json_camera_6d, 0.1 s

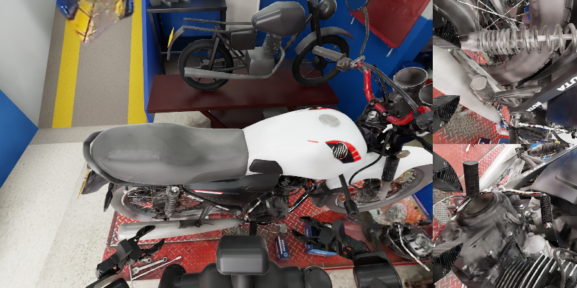R 375 378 978, -67 -14 72, 66 -56 50, 69. L -266 412 960, 62 -24 74, 68 65 -36, 65. Camera 1482, -1 -63 -78
{"right": {"position": [0.375, 0.378, 0.978], "rotation": [-0.335, -0.816, -0.471, 0.658, -0.561, 0.503], "gripper": 0.069}, "left": {"position": [-0.266, 0.412, 0.960], "rotation": [0.395, -0.725, -0.564, 0.676, 0.646, -0.356], "gripper": 0.065}}

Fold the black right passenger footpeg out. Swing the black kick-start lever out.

{"right": {"position": [0.354, 0.338, 0.970], "rotation": [-0.150, -0.738, -0.658, 0.556, -0.613, 0.561], "gripper": 0.070}, "left": {"position": [-0.216, 0.405, 0.981], "rotation": [0.433, -0.651, -0.623, 0.602, 0.723, -0.338], "gripper": 0.064}}
